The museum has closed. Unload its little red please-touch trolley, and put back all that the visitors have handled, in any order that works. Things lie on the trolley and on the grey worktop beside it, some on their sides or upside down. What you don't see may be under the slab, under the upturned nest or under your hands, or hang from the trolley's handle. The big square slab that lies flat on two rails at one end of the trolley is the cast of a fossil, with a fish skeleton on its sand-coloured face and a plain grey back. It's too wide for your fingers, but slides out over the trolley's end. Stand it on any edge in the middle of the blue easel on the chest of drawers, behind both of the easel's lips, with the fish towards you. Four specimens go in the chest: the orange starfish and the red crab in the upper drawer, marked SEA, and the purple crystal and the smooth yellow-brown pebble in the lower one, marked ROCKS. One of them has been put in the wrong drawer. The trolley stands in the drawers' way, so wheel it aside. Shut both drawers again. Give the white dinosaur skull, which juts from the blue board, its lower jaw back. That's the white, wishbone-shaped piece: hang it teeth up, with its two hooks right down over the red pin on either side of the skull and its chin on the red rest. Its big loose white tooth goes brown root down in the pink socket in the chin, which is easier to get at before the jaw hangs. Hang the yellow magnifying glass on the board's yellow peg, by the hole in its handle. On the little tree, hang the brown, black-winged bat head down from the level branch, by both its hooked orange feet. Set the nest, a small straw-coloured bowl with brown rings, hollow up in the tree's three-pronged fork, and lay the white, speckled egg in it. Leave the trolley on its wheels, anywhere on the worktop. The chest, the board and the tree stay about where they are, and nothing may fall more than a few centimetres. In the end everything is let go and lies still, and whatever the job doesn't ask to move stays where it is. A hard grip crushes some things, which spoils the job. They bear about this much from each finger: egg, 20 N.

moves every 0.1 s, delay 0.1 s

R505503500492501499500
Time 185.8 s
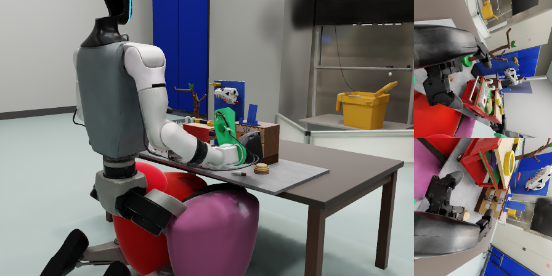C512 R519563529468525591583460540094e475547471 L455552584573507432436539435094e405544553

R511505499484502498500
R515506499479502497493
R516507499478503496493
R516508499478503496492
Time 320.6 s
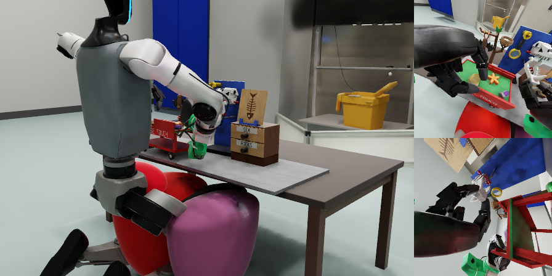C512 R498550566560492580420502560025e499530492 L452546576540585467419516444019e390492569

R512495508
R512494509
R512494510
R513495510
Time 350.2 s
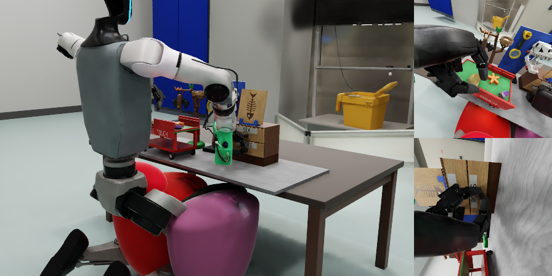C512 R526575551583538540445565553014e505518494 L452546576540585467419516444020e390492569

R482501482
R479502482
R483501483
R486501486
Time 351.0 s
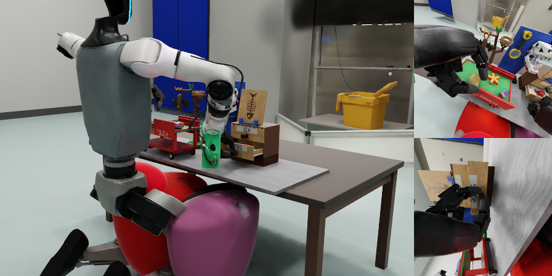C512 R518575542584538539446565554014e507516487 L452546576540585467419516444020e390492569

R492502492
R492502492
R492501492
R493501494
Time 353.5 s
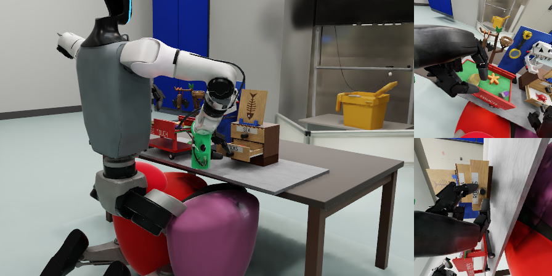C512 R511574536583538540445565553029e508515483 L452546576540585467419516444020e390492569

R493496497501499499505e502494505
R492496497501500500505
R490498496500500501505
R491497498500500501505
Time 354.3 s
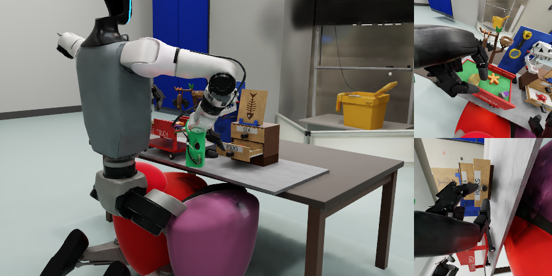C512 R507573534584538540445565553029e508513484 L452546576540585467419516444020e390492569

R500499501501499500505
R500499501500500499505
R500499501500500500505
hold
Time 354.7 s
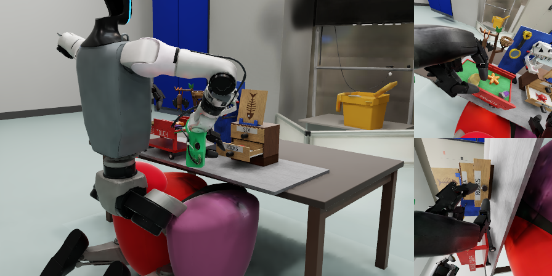C512 R507572535584538540445565553029e508513484 L452546576540585467419516444020e390492569

hold
hold
hold
R502489505502502506506
R504478511505504513506
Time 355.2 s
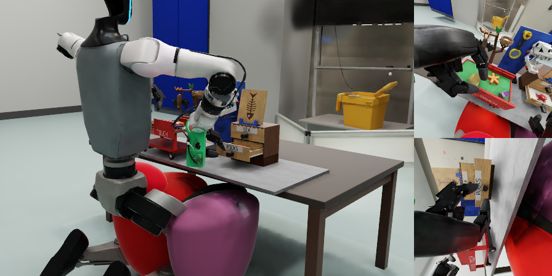C512 R507572535583538540445564553029e508512484 L452546576540585467419516444020e390492569

R508475511507506518507
R509478508507506520507
R512483505507506520508
R513485505508505520507
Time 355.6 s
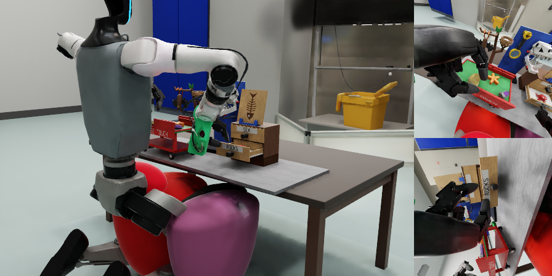C512 R510565537577551539437549560031e509507481 L452546576540585467419516444020e390492569

R514490506509505520508
R516492506509505519507
R516494507510504519508
R515497505508504517507
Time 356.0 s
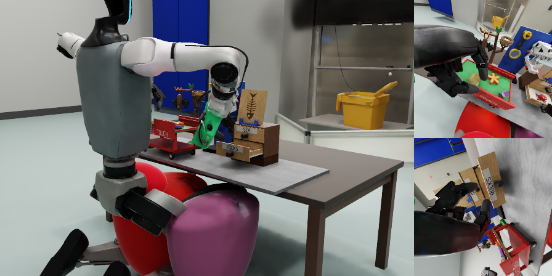C512 R514562539565564541430528566034e509505478 L452546576540585467419516444020e390492569

R512499504506504513507
R510500504505503511507
R508502505505502510507
R509503505506502510506
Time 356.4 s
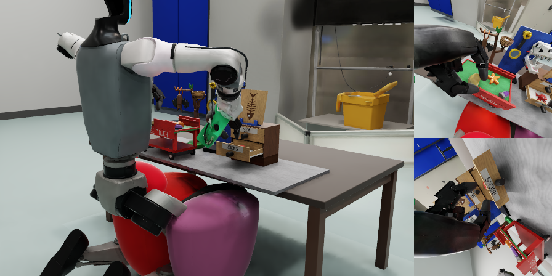C512 R516562540556571544429513569036e509506478 L452546576540585467419516444020e390492569

R509504505506503510506
R508501503504503507505
R506499503502502503505
R504497502502501501505
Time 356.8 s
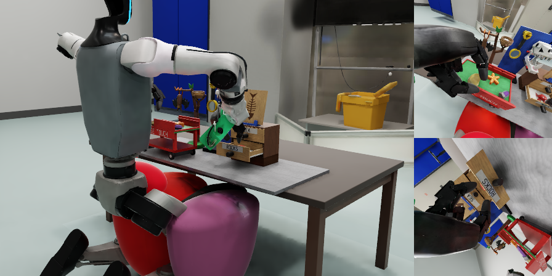C512 R518564541548574547428502570038e509509479 L452546576540585467419516444020e390492569

R504497502502501500505
R504497502501502500505
R504498501501502500505
R503499501501502500505
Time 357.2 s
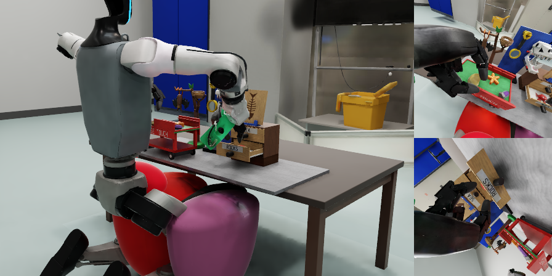C512 R519564541548574547429501570038e509509480 L452546576540585467419516444020e390492569

R502499501501501500505
R501499500500500500505
R500500500500500500505
R499500500500500500505
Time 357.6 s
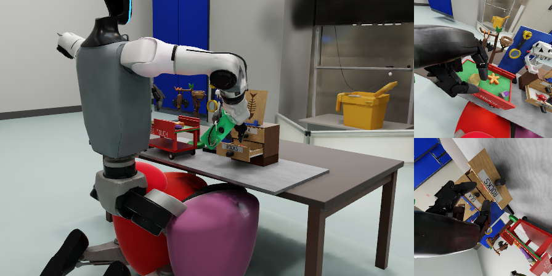C512 R519563542548574547429501571038e509509480 L452546576540585467419516444020e390492569

R500499500500500500505
R500500500500500500505
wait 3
R504506504500499500500
R508512508
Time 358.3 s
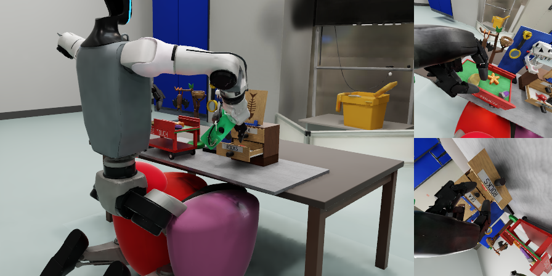C512 R519563542548574547429501571038e509509480 L452546576540585467419516444020e390492569

R509513508500498500500
R509512505
R508510503
R506510503
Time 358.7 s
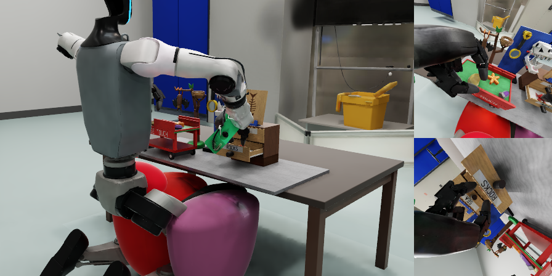C512 R521567545547573549428500569038e508512484 L452546576540585467419516444020e390492569

R506507500
R504506501
R504507501
R504508503
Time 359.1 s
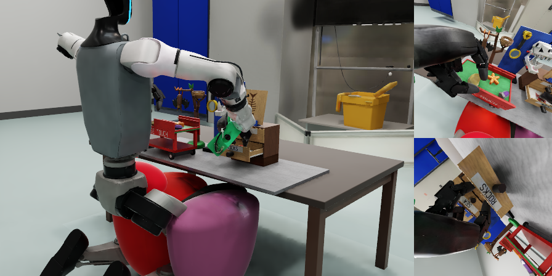C512 R523569546547573549428500569038e508515487 L452546576540585467419516444020e390492569

R504508501
R503505500
R502503498
R501503499499500500484
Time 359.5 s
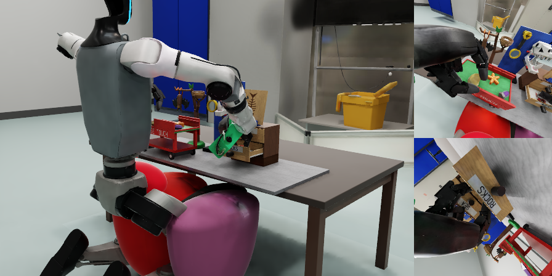C512 R524571547547573549428500569038e507516489 L452546576540585467419516444020e390492569

R500503499499500500484
R501503499499500500465
R500503498499500500470
R500503498499500500478
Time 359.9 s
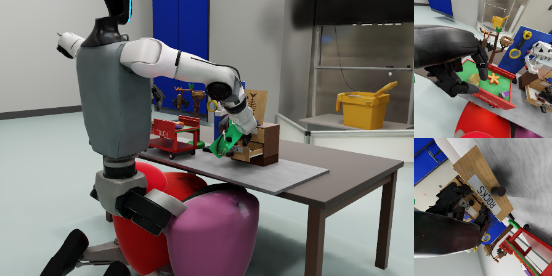C512 R524571548547573549428500569027e507516489 L452546576540585467419516444020e390492569

R500503498499500500479
R500503498499500500479
R500503498
R500502499
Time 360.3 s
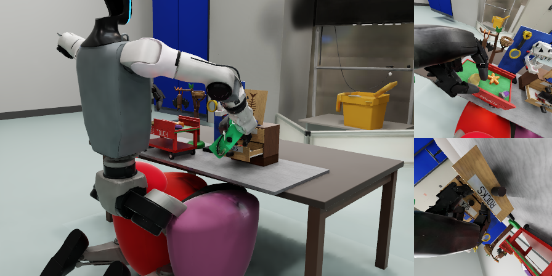C512 R524571548547573549428500569026e507517489 L452546576540585467419516444020e390492569

R500502499
R500502499
R500502499
R500502499
R500502498
R499501499
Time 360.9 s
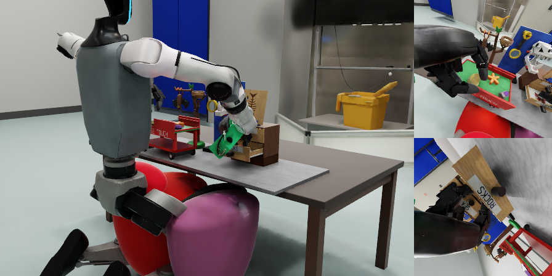C512 R524571548547573550428500569026e507516489 L452546576540585467419516444020e390492569

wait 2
R499493499
R499486498
R494476498
R494465500503499499490
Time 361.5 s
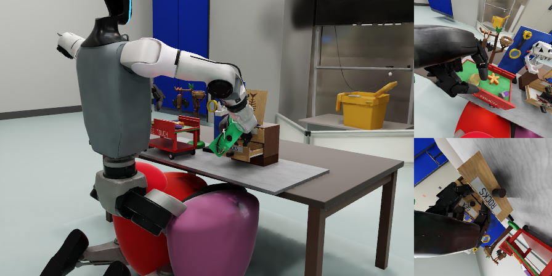C512 R524570545547575545429503570026e508514487 L452546576540585467419516444020e390492569

R481460504504501499490
R468461508505503499490
R456474512505505500490
R455484516506508499491
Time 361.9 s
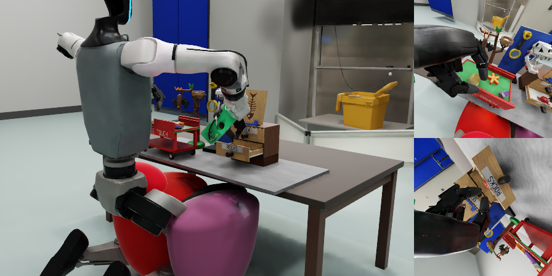C512 R520562543549576542432504573011e509507481 L452546576540585467419516444020e390492569

R458489517507509498500
R462498518507508498500
R500500500500500500500
R500500500500500500500
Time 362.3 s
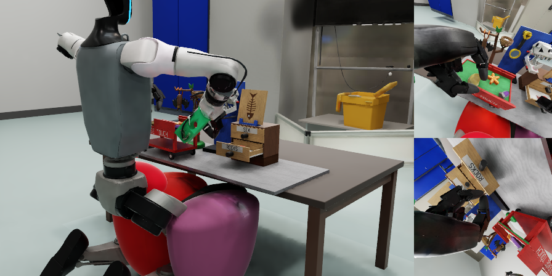C512 R504563546553576537439504579000e509511481 L452546576540585467419516444020e390492569

R503498498
R489495508504499501500
R498491507505499499500
R498491507504499499500
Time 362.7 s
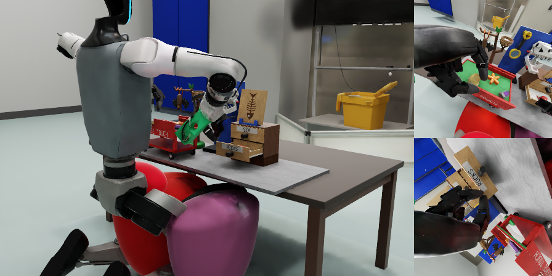C512 R506564544553578533440507580000e509511481 L452546576540585467419516444020e390492569

R498491507505499499500
R498491507505499499500
R499492507504499499500
R499494505
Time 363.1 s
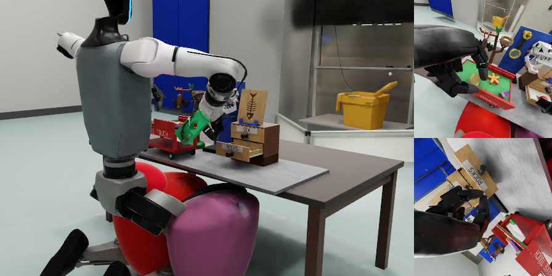C512 R505563545554577534440506580000e509511481 L452546576540585467419516444020e390492569

R499496503
R500497502
R501498501
hold
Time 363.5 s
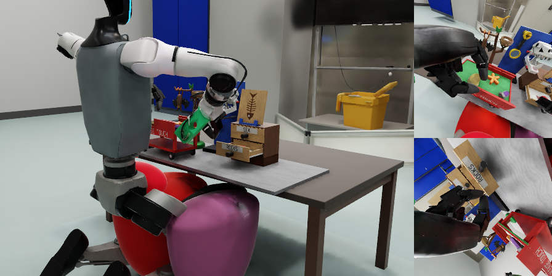C512 R505562545554577536440505580000e509511481 L452546576540585467419516444020e390492569

hold
hold
R512499492501495500523
R521498486501492500523
R525500482499491500520
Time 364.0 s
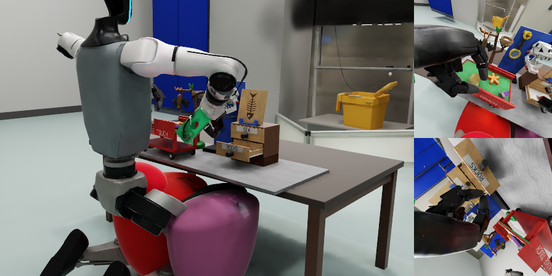C512 R507561545553575539437504578004e509510480 L452546576540585467419516444020e390492569

R513503488498494501514
R512506492499496501531
R513507495500496501528
R517507495501496501523
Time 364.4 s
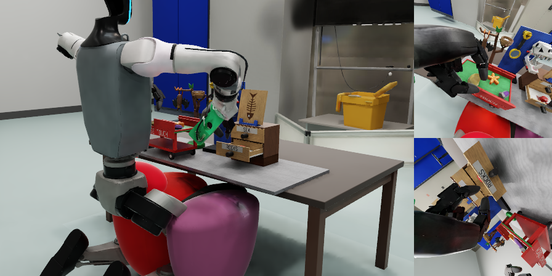C512 R513561542549574545430503572023e509507478 L452546576540585467419516444020e390492569

R514507495500496501515
R511506495500497501511
R509507495499498501508
R509506496500498501507
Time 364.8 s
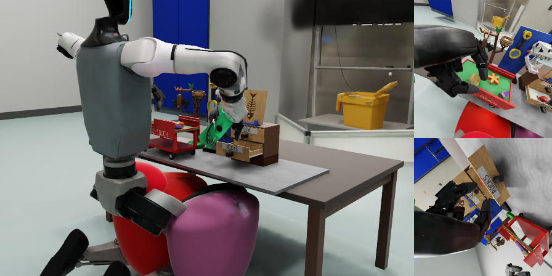C512 R517562541547573549426502568035e509508478 L452546576540585467419516444020e390492569

R509506496499498501506
R509506496499499501505
R506506495499500501505
R504504496499500501505
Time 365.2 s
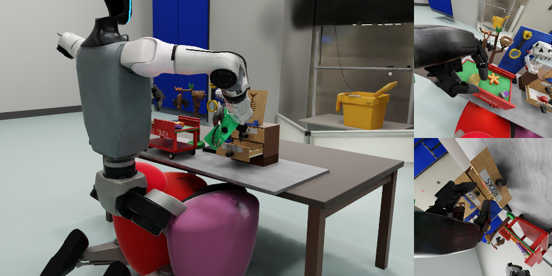C512 R519563541545573551424501565037e509508480 L452546576540585467419516444020e390492569

R502504496499501501505
R502505496498501501505
R501504497498501501505
R501504497498501501505
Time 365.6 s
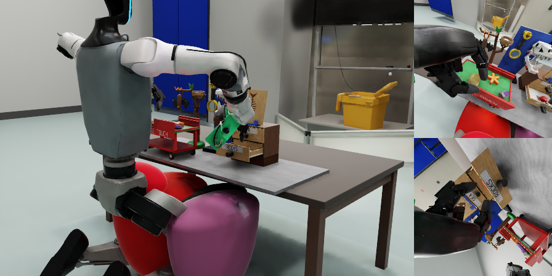C512 R520563541544573552424500565037e509508480 L452546576540585467419516444020e390492569

R501503497499501501505
R501502498500501500505
R500501499500501500505
R500501500500501500505
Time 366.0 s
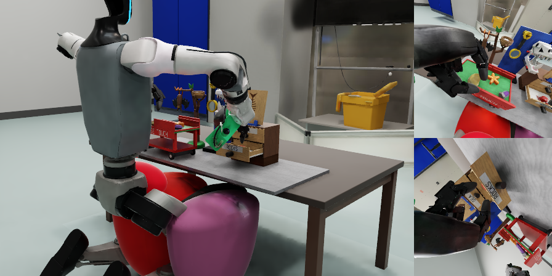C512 R520564540545574551424501565037e509509480 L452546576540585467419516444020e390492569

R501500500500500500505
hold
hold
hold
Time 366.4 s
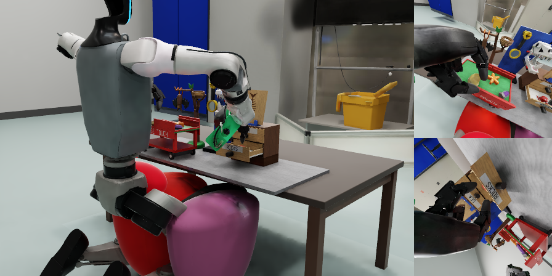C512 R520564540545574551425501566037e509509480 L452546576540585467419516444020e390492569

hold
R502505505497507500500
R505511509494513499500
R508513511495513499496
R508510509498509499500
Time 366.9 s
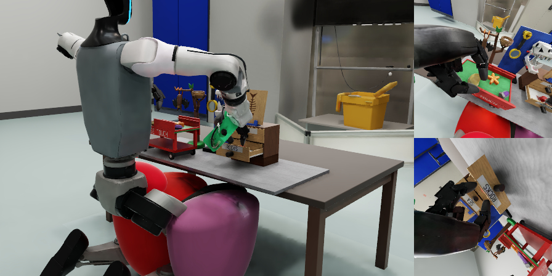C512 R521566542549576543430504571037e509510482 L452546576540585467419516444020e390492569

R510508506499506499500
R509506505499505499500
R506503504
R506503503
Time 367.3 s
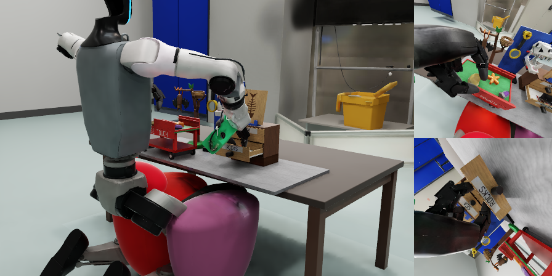C512 R523570544552576538435507575037e508513485 L452546576540585467419516444020e390492569

R505504503
R505505504
R507504503
R505502503
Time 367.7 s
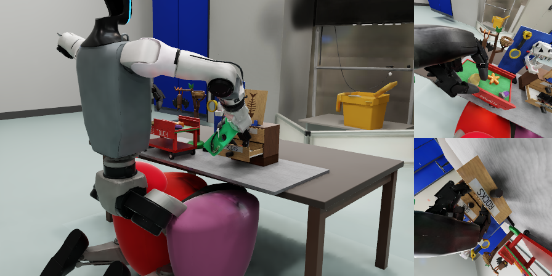C512 R524572545552576538435507576037e508514487 L452546576540585467419516444020e390492569

R503500501
hold
hold
hold
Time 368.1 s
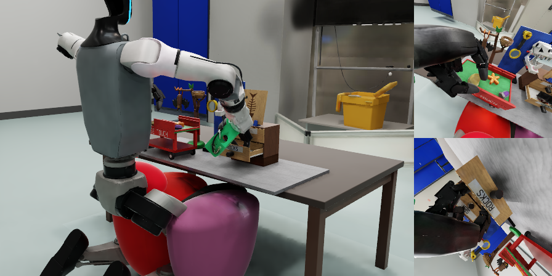C512 R525572545553576538435507576037e507515488 L452546576540585467419516444020e390492569

R502500501
R502501501
R502501501
hold
R501500500500500501489
R500500500500500501489
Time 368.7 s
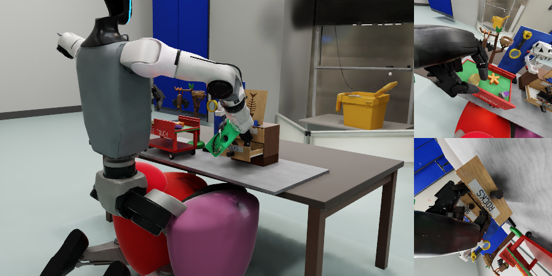C512 R525572546553576538435506576037e507515488 L452546576540585467419516444020e390492569

R500500500500500500467
R500500500500500500471
R500501500500500500478
R500500500500500500478
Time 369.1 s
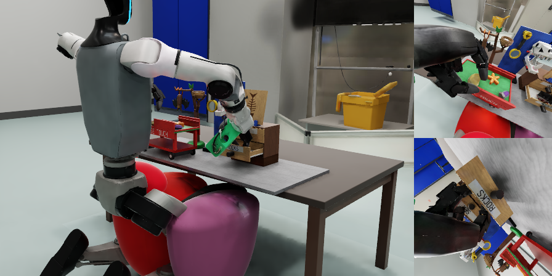C512 R525572546552576538436506576027e507515488 L452546576540585467419516444020e390492569

R500500500500500500478
hold
R500494500
R499488500
R499478500
R498470501
R491471496
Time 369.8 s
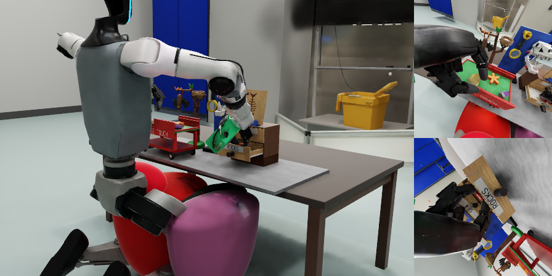C512 R526568545553577537436507577027e508512486 L452546576540585467419516444020e390492569

R483475491
R486484495
R492490501502498499490
R498494505
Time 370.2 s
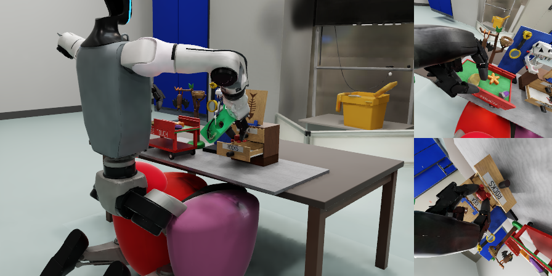C512 R522562541552578536437507577027e509507480 L452546576540585467419516444020e390492569

R500494504
R501494504
R501494504
R501496503
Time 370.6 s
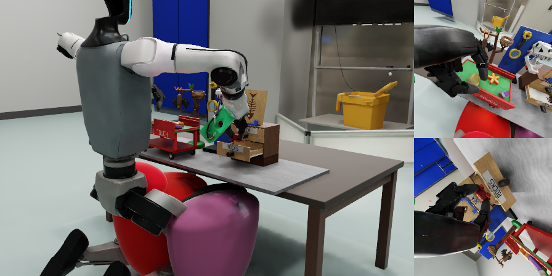C512 R521562542552577537436506577027e509507480 L452546576540585467419516444020e390492569

R501497502
hold
hold
hold
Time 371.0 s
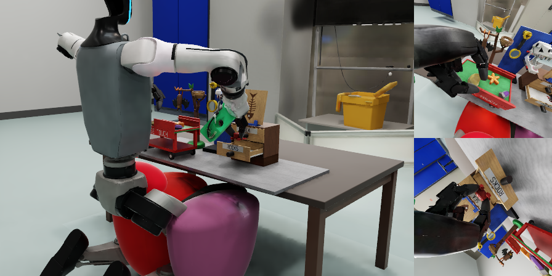C512 R522561543552576538436506576027e509506480 L452546576540585467419516444020e390492569

hold
R485500501499503501490
R470499503498506502490
R462498504498507503490
R460505505498508503490
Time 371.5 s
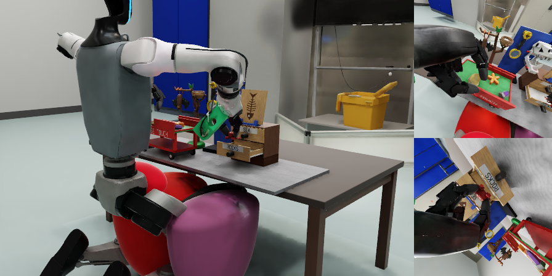C512 R516560543553577535439507579027e509507480 L452546576540585467419516444020e390492569

R460511505498509502490
R461513506499509502490
R471518511500510500490
R476525516501509498490
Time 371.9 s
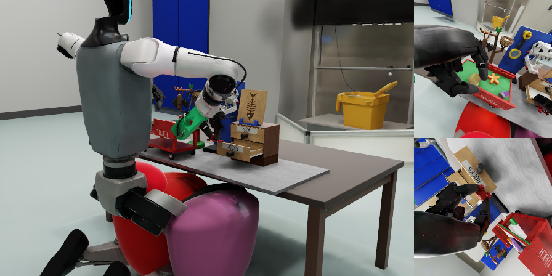C512 R503563546554579528447507584027e508513484 L452546576540585467419516444020e390492569

R483527518502508497490
R493527514502507496490
R499525510501505496490
R501523507501503497490
